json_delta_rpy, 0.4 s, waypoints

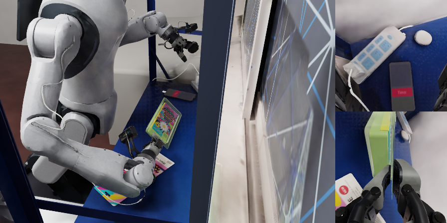R 282 -139 83, 6 100 -6, 68 0 73, 2. L 351 348 224, 79 -21 -58, -27 -96 -3, 121. Camera 490 -1023 803, -16 82 -55, 98 19 0

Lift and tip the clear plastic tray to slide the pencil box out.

{"right": {"position": {"x": 10.0, "y": -0.3, "z": -0.8}, "rotation": {"roll": 3.1, "pitch": 23.6, "yaw": 0.2}, "grip": 0.00}}
